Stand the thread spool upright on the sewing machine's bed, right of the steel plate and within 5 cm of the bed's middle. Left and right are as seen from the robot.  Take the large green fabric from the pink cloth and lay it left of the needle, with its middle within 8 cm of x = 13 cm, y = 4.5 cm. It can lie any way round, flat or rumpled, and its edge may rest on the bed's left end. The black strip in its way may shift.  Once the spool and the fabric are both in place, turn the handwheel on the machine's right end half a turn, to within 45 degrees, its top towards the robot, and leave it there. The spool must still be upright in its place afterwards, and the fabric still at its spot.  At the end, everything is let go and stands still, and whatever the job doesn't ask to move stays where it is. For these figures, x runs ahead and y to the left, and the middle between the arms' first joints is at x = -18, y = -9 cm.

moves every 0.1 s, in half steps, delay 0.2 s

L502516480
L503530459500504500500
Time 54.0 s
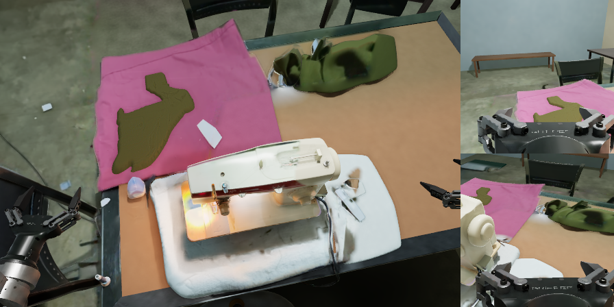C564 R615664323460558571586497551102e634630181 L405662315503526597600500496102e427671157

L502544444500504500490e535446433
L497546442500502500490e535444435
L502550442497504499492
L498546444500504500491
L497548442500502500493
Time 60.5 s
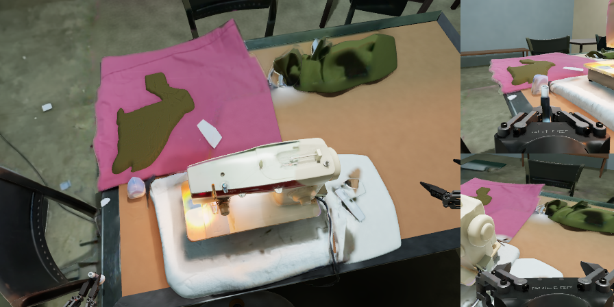C564 R615664323460558571586497551102e634630181 L415714273520523595598500479013e440648137

L527488512502510499490
L555478519502518499490
L558476523500516500490
L560478522500516500490
L565476523500518500490
L567474524500520500490
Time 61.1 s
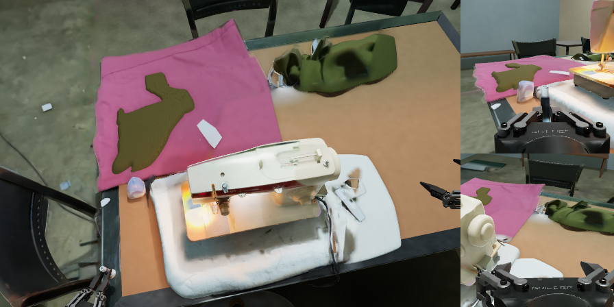C564 R615664323460558571586497551102e634630181 L424711277529523593595500470013e438648137

L546480518502514499490
L548482518502514499490
L559484518500518500490
L572478524503520501490
L548486518500514500490
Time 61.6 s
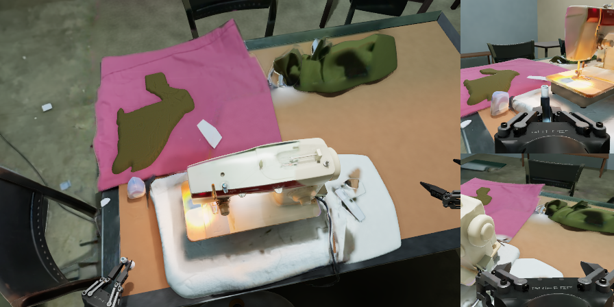C564 R615664323460558571586497551102e634630181 L438706281542522588590499457013e433648139

L547490516500510500490
L559490518500510500490
L573486522502510499490
L547490516502508499490
L549494515500508500490
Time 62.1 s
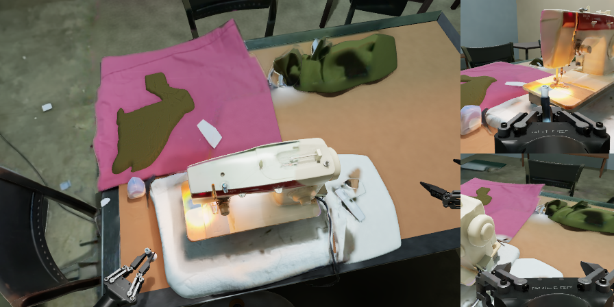C564 R615664323460558571586497551102e634630181 L455703286553522582584500446013e429651142

L561500518500508500490
L575494521502508499490
L547496514
L549496513499506498490
L561502518500508500490
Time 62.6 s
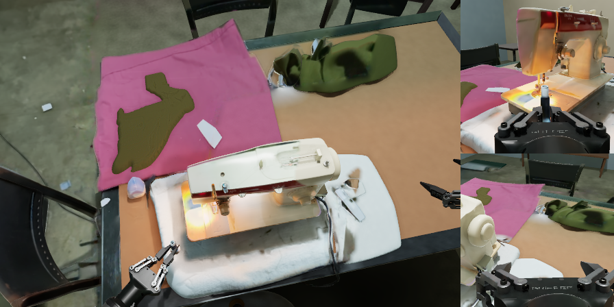C564 R615664323460558571586497551102e634630181 L467703290558522579581500441013e428656145

L573498522502510499490
L549498513
L547498514500506500490
L559502518500506500490
L571494523502508499490
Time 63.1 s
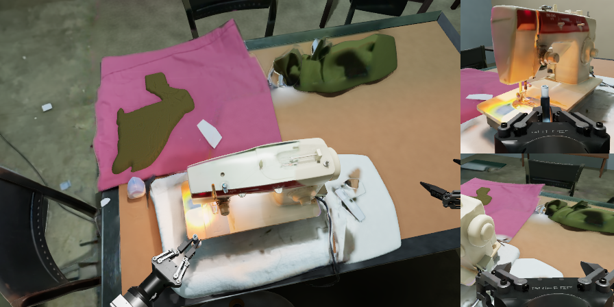C564 R615664323460558571586497551102e634630181 L481703293562522575577500436013e428662149

L549498513
L547496520500504500490
L556502528500504500490
L566496533501506497490
L560504539499500498490
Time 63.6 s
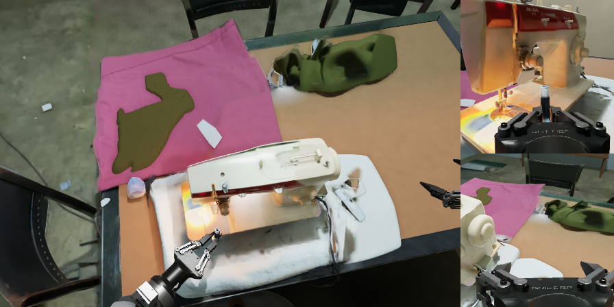C564 R615664323460558571586497551102e634630181 L495703298566523571573501432013e430670156

L554506547
L548504541499496498490
L541504541500494500490
L540506537
L534502533e506526538
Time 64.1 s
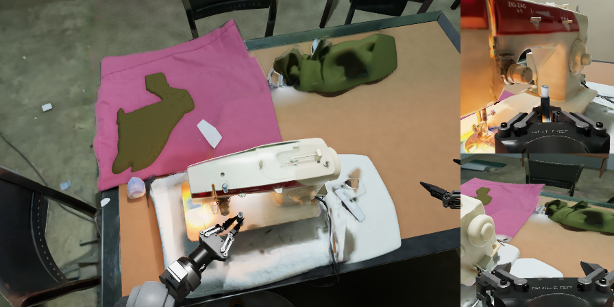C564 R615664323460558571586497551102e634630181 L509703308566522572574500433013e436681166

L524504528500498500490e494518534
L513506515
L510508511
L511506515498498501490
L512502517
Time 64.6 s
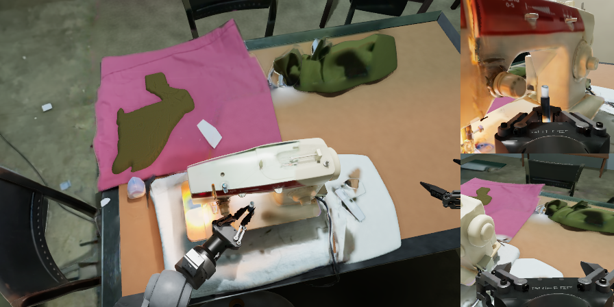C564 R615664323460558571586497551102e634630181 L516704314565522573575500434013e438687173

L511502513e484506520
L508504512e478504522
L510508509499498503490
L510506511
L508502510
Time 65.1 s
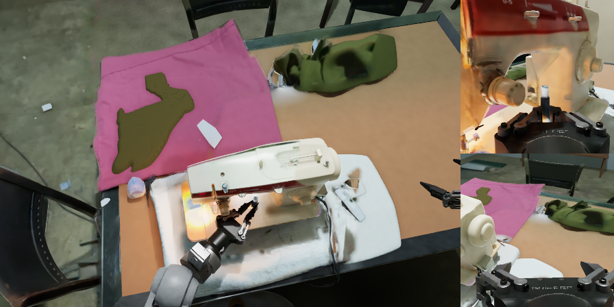C564 R615664323460558571586497551102e634630181 L519704318563522574576500435013e437689177

L502502506e487502511
L501504502e484498508
L500506500
L498504501
L498504501
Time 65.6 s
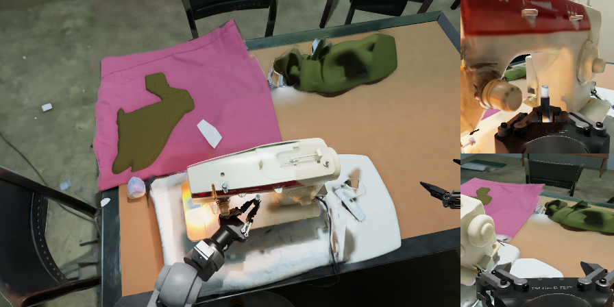C564 R615664323460558571586497551102e634630181 L520704319563522574576500435013e437689179

hold
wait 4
L500504500
L500508500
L500510500
L500510500
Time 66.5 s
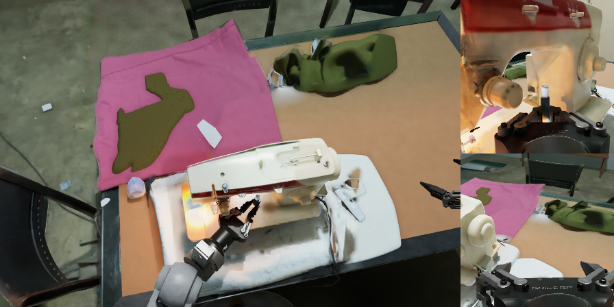C564 R615664323460558571586497551102e634630181 L520705319563523574576500435013e436689179

L500510500e485498505
L502508499e483498506
L504508499
L503508497
L501512497
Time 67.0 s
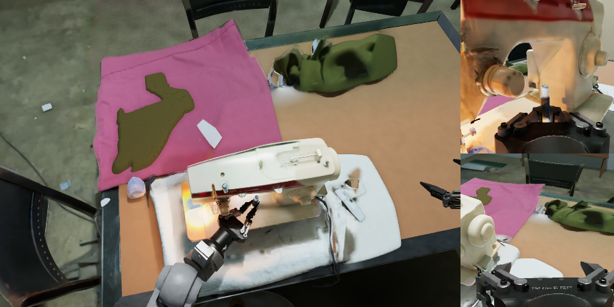C564 R615664323460558571586497551102e634630181 L520707319563522574576500435013e435689180

L501516497
L500500500
L500500500500500500490
L500498500
hold
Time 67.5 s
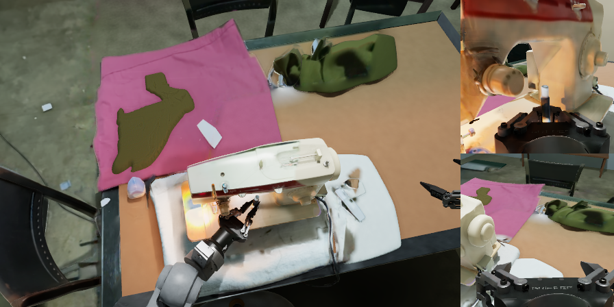C564 R615664323460558571586497551102e634630181 L520707319563522575576500435013e435689180

hold
hold
L501500497500500500525
L501500497500500500525
L500500500500500500521
L500498500500500500507
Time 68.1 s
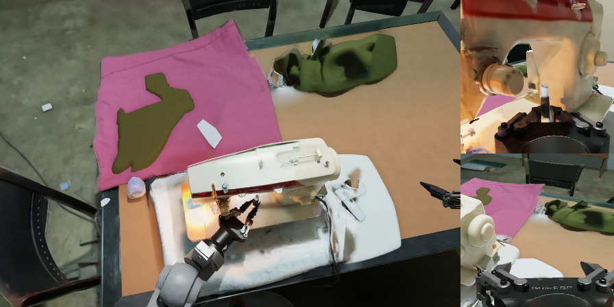C564 R615664323460558571586497551102e634630181 L520707319563522575576501435023e435689180

hold
hold
hold
hold
L486498484
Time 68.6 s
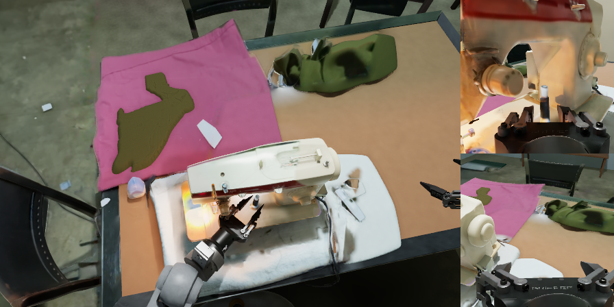C564 R615664323460558571586497551102e634630181 L520707319563521575576501435037e434688179

L471498465498502501500
L458496451498506501500
L451490449500506500500
L466494467
L468492467500506500500
L456490458500508500500
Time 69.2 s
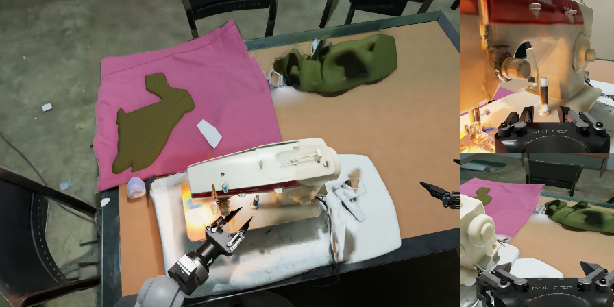C564 R615664323460558571586497551102e634630181 L511706310565523572574500433037e426681172

L444494451501508502500
L466494467
L460494475
L447488474498500501500
L433492470
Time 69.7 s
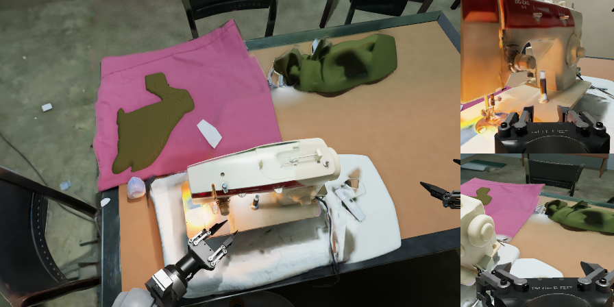C564 R615664323460558571586497551102e634630181 L501705301569523569571500429037e417671165

L458490482
L456494489499498503500
L442488490499496503500
L427488489497496503500
L453492493
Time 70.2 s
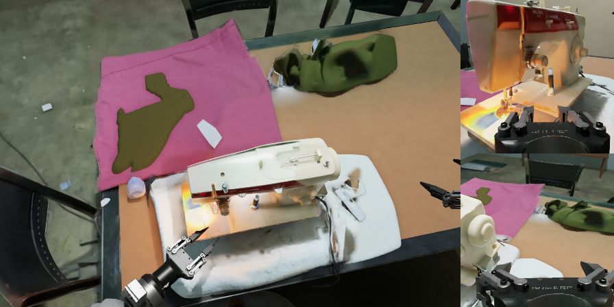C564 R615664323460558571586497551102e634630181 L487703296568525569572500430037e411661159

L453492499499498503500
L439490500499496503500
L423492505497494505500
L450498502
L458500518495496504500
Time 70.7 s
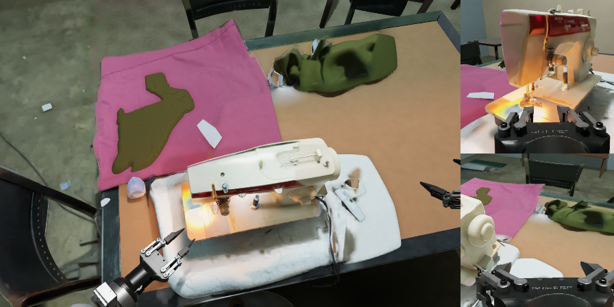C564 R615664323460558571586497551102e634630181 L472700295565527571574500432037e407653156

L450502534491494505500
L436498547492494509500
L460498530496496506500
L471502539496496506500
L472506556492496507500
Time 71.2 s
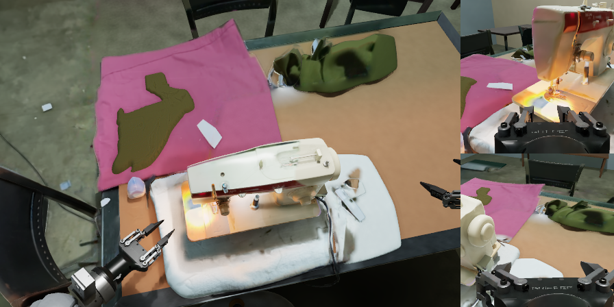C564 R615664323460558571586497551102e634630181 L460699301561534572576500436037e402651160

L466504568491496510500
L479504543493498504500
L481504544493498504500
L479510558489496506500
L472504573492494507500
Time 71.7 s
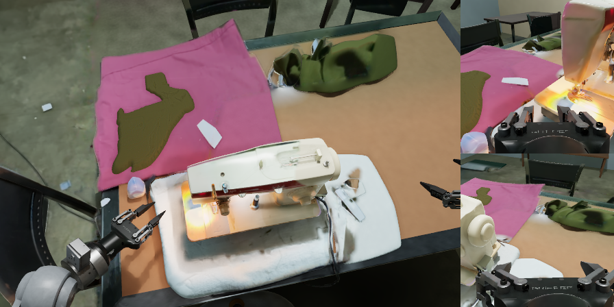C564 R615664323460558571586497551102e634630181 L454700313557542571578499438037e395655172

L482506546495496504500
L481506544494498506500
L479510556490496508500
L470504573492496507500
L482506546495498504500e474486555
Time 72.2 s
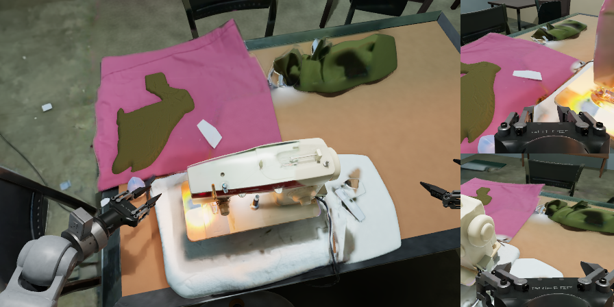C564 R615664323460558571586497551102e634630181 L449702327552551569580499440037e390658186

L480508547493496504500e473482558
L479514558490496508500
L474510572490494508500
L484508547493496504500
L491514547495498504500e489490556
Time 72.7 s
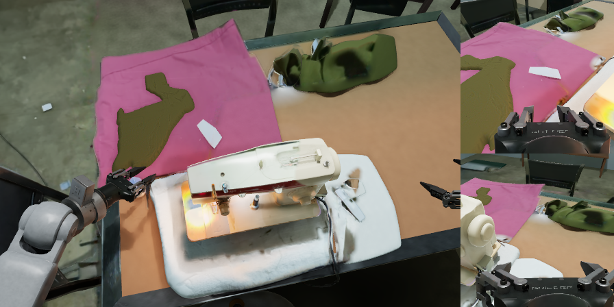C564 R615664323460558571586497551102e634630181 L443703344545559567583500444037e385659205

L491522560492496507500e493492572
L482524572491494510500
L491514547495496504500
L498520545496496506508
L498530558494496508508e495476567
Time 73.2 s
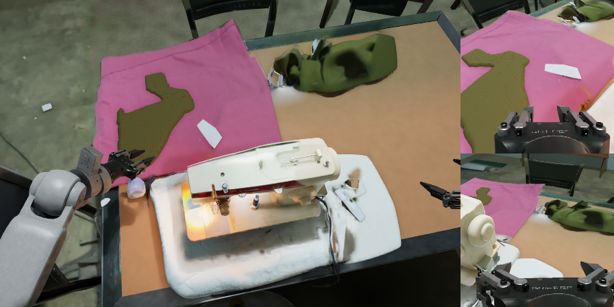C564 R615664323460558571586497551102e634630181 L441706356541565565584501446037e386660220

L500532568495496510505
L496524546498496507500
L505526540497496505506
L505536553496494508506e512488561
L513538563497494509505
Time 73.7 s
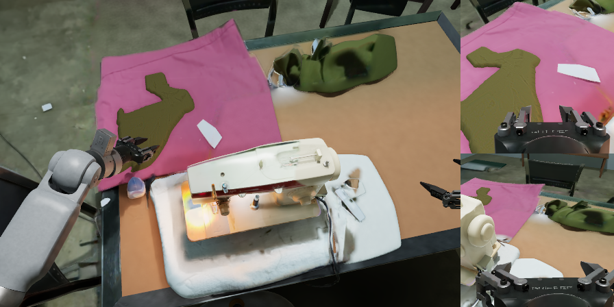C564 R615664323460558571586497551102e634630181 L441712369534569564586505449045e387657235

L503528541498496507500
L505530540496496506506e517490549
L502532550496496508506e520486561
L509528552498496507500
L501528540496496508500
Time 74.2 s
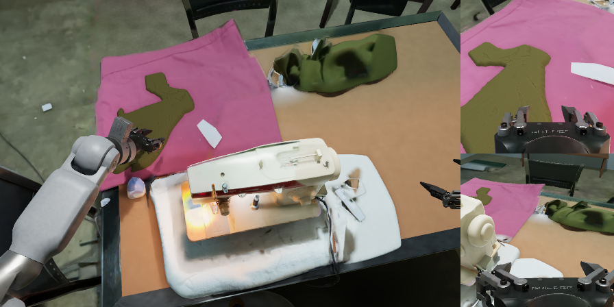C564 R615664323460558571586497551102e634630181 L444720381527572563587509452053e391656248

L500520525497498505500
L499512523499498503500
L498514520499496503500e503476528
L504512520e502470531
L498510518499500504500
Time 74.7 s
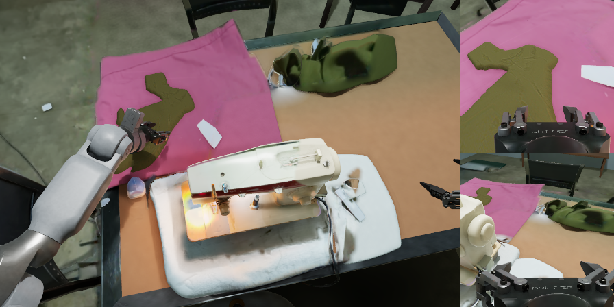C564 R615664323460558571586497551102e634630181 L445725389523575563588512454055e396656257

L496512514
L503508514499498503500
L503508514e506480523
L503506516e504474524
L497504509
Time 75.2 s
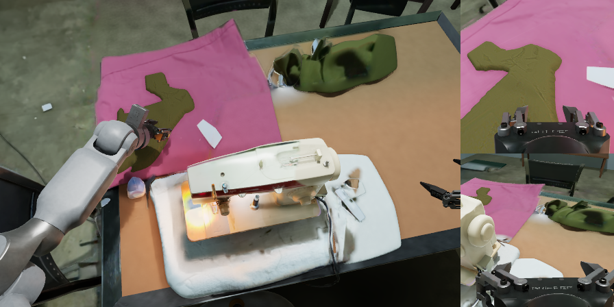C564 R615664323460558571586497551102e634630181 L446727393521575562588513455055e397652262

L497504503
hold
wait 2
L504506505
L506510506
L506510506499500503500
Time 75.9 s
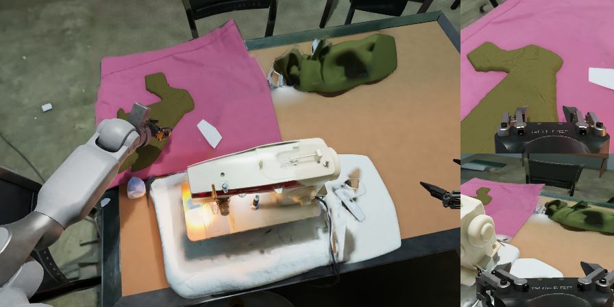C564 R615664323460558571586497551102e634630181 L446728394520576562588514455055e398649265

L504512507e504482518
L504512507e502478518
L499510509
L500514506
L504514505
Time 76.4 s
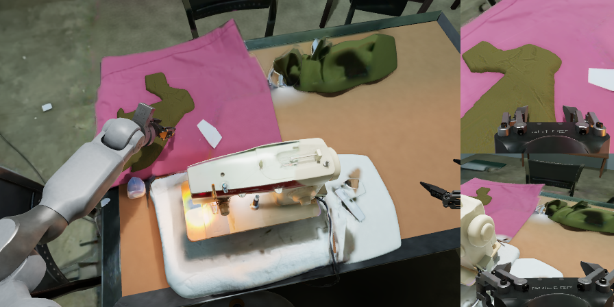C564 R615664323460558571586497551102e634630181 L447731396519576562588514455055e399647268

L501510502e501484510
L499514498e499482511
L494510502
L494514502
L500514500
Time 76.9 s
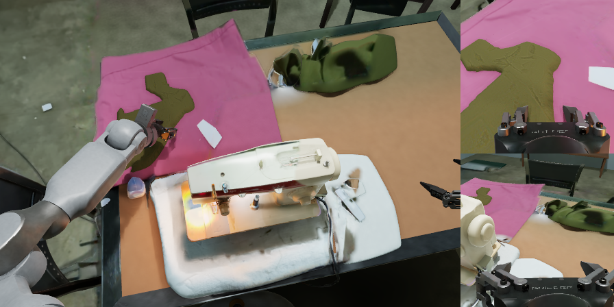C564 R615664323460558571586497551102e634630181 L448733396519576562588514455055e400645270

L501518497
L499520496e503490509
L500526494e504488511
L500500500500500500500
L500500500
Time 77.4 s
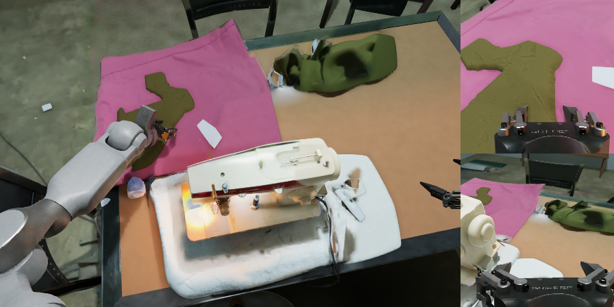C564 R615664323460558571586497551102e634630181 L448735398520575563588514455056e401645271

hold
L499504498
L499504498500500500460
L499504498500500500460
L503506495498502501460
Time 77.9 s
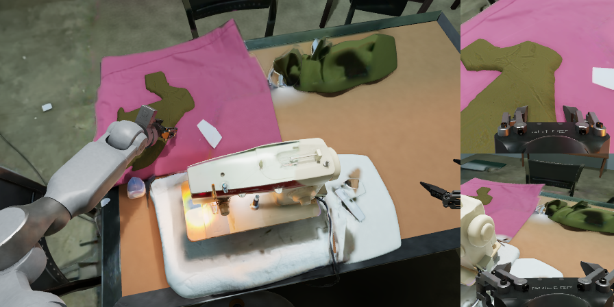C564 R615664323460558571586497551102e634630181 L448734398520575564589514456051e401644272

L499510492498500501465
L492516490497498503477
L490516489497498503483
L490516489496500501487
L493510492498500501490
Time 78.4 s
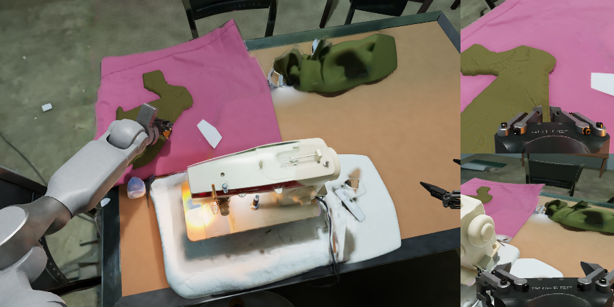C564 R615664323460558571586497551102e634630181 L449733399520574564588515455012e401644272

L492510494498500501490
L494510494498500501490
L492488494
L490468495
L491446497502500499490
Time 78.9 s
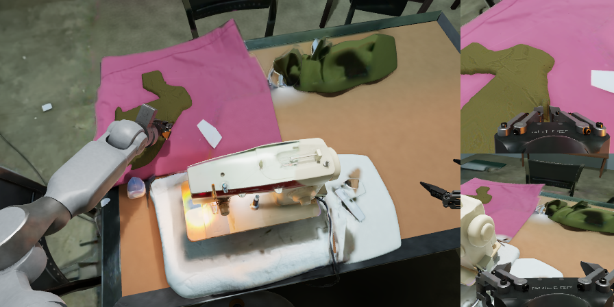C564 R615664323460558571586497551102e634630181 L448734398520575563588514455010e400643271

L497426505505500496490
L498406507509502489490
L497390509513504481490
L491382510514506478490e459458467
L492380509514506480490e462458468
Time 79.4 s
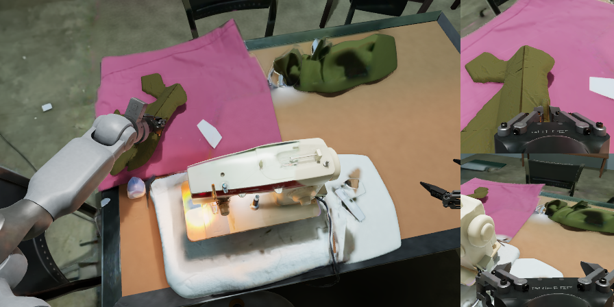C564 R615664323460558571586497551102e634630181 L445721396524573564589511455010e395638268

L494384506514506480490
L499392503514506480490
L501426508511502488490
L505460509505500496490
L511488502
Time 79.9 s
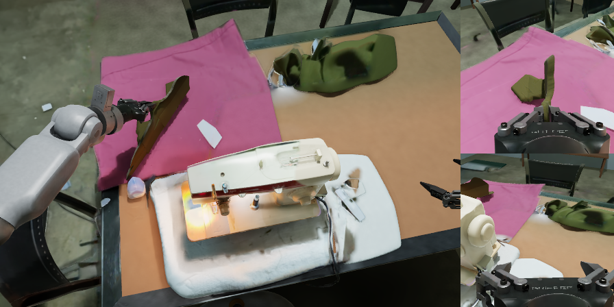C564 R615664323460558571586497551102e634630181 L441698396537562569588501452005e386631260

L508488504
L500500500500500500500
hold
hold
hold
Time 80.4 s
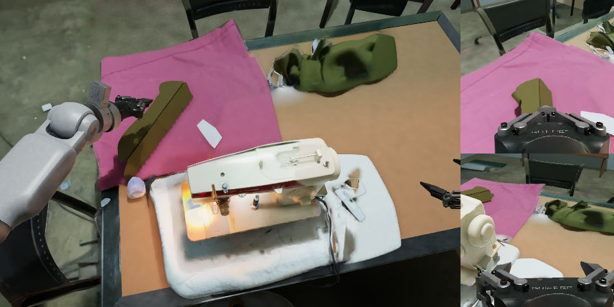C564 R615664323460558571586497551102e634630181 L441696396537562569588500452000e386630259

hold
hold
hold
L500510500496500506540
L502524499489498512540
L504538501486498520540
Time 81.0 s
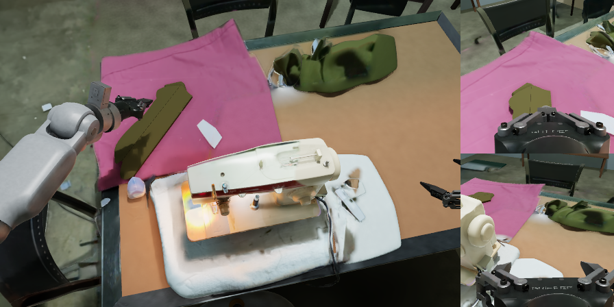C564 R615664323460558571586497551102e634630181 L441697396537563569588500453004e386630260

L504546501480498523529
L500552500479498526517e536474556
L499550503479498526508e541468560
L496552501479496526500
L497550503481496525500
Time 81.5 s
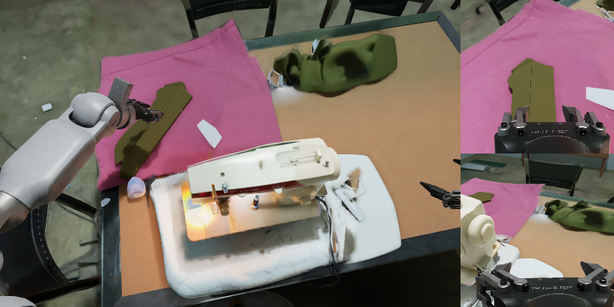C564 R615664323460558571586497551102e634630181 L442709395523578558588509453054e393627269

L492530503489498518500e544444549
L487520504491498516500
L486524503490498514500
L501522504490500514500
L494518502491498511500e545468533
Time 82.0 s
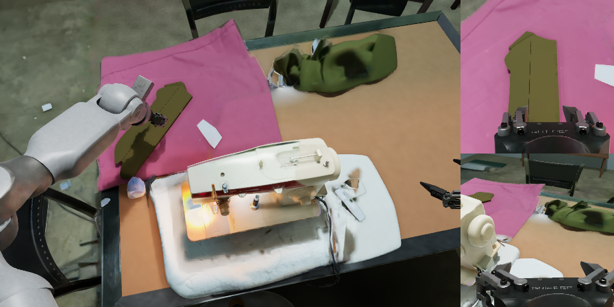C564 R615664323460558571586497551102e634630181 L442719395508588546587517454055e404616282

L491508505497500509500
L491508505498500507500
L495510504496498508500e534482520
L501512504494498508500e542478524
L496508506495500510500
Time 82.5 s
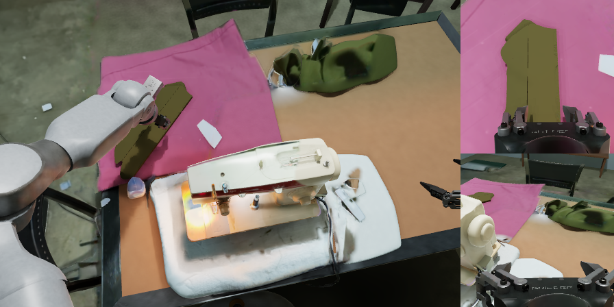C564 R615664323460558571586497551102e634630181 L442724394500591540586520453055e413612289

L493504504497500505500
L495498504
L497496505e510488505
L499496504e510488505
L499496504
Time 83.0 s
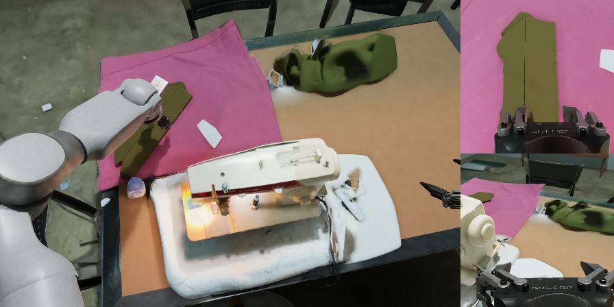C564 R615664323460558571586497551102e634630181 L442726394496593537585522453055e419610292

L501496504
hold
hold
hold
hold
